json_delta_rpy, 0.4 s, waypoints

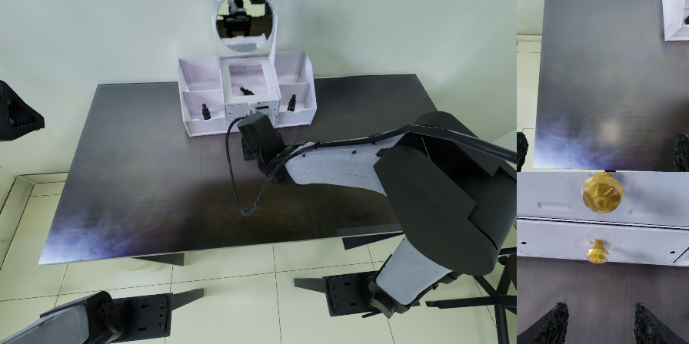R 420 -50 56, 79 6 -61, 10 -100 2, 45. L 275 326 325, 51 0 -86, 2 -100 0, 94. Camera 55 1 568, 44 -8 -90, -9 -99 4

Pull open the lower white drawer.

{"right": {"position": {"x": 16.2, "y": 7.2, "z": 5.2}, "rotation": {"roll": 1.4, "pitch": -2.7, "yaw": -1.5}, "grip": 0.47}}
